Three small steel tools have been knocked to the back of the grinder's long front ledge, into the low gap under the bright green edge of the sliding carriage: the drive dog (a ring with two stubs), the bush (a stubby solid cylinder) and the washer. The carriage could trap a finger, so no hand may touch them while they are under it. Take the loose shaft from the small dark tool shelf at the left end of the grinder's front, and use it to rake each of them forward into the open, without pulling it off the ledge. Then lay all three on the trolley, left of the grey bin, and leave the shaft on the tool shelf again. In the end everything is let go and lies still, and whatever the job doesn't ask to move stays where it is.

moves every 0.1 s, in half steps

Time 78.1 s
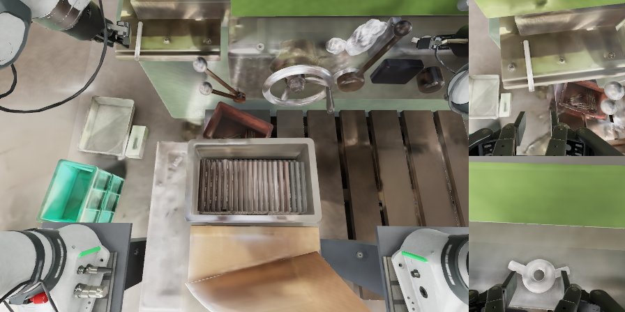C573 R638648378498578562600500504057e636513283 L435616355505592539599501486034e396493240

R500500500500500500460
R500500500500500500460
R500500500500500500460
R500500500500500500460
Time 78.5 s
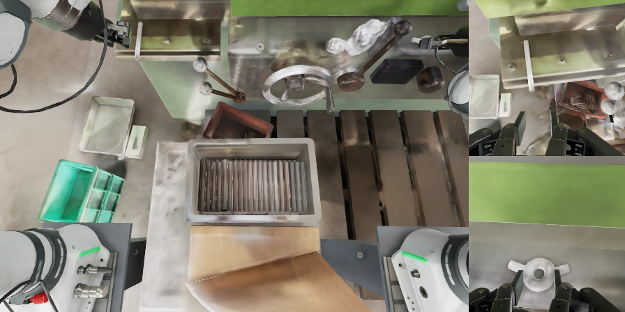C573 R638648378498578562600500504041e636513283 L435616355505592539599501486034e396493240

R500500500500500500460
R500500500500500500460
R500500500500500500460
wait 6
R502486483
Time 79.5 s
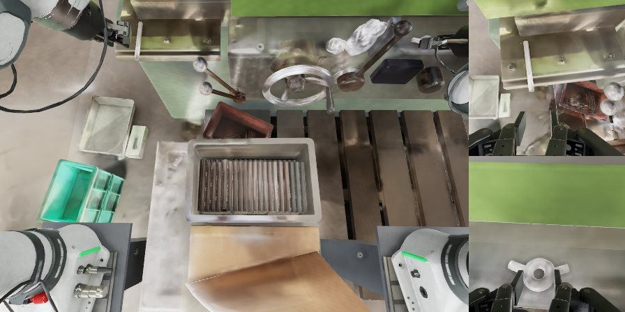C573 R638648378498578562600500504041e636513283 L435616356505592539599500486034e396493240

R502470468
R502454454
R502442446
R499452457
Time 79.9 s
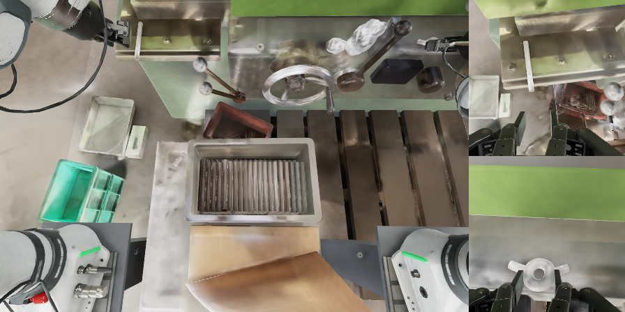C573 R639644372498578562600499504041e635509278 L435616356505592539599500486034e396493240

R496466472
R492480488
R489488499
R493494504
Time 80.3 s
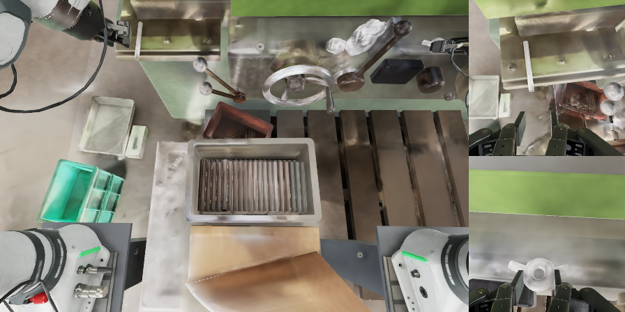C573 R638641369498578562600499504041e634506274 L435616356505592539599500486034e396493240

R497498505
R501500504
R501500504
R502500506
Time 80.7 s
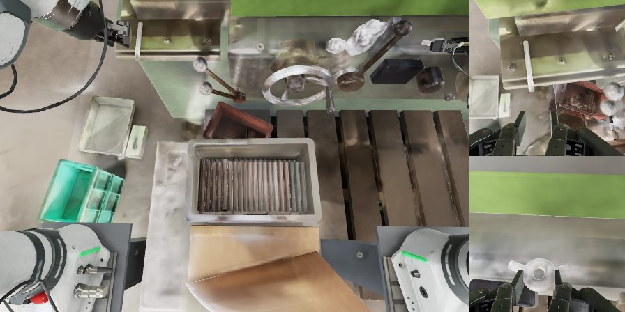C573 R638641369498578562600500504041e634506274 L435616356505592539599500486034e396493240

R502500506
R502500506
R502500506
R502500506
R501500504
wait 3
R487492476490510503490
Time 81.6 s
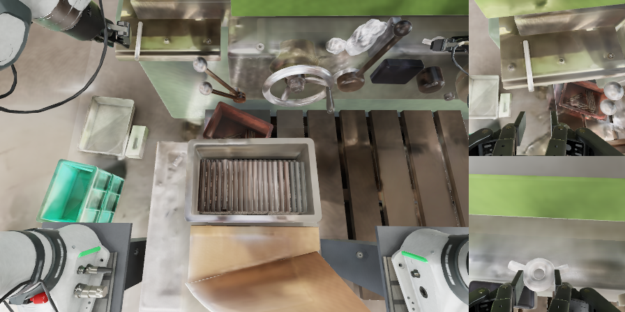C573 R638640370498578562600500504041e633505273 L435616355505592539599500486034e396493240

R477480452482518503490
R466464430473524501490
R459450412471528500490
R453442403471528500490
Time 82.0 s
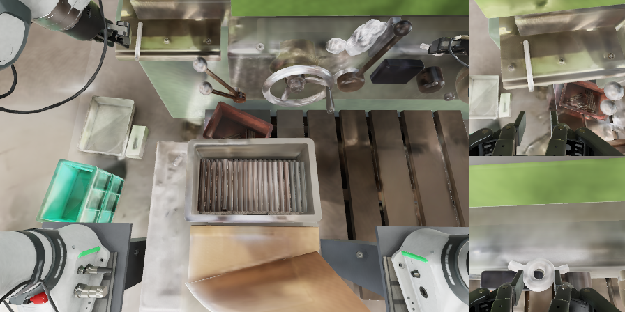C573 R634639364502586551600502494041e626500265 L435616355505592539599500486034e396493240

R449440396471526500490
R443448399473518499490
R437454405475512499490
R427462416479500499490
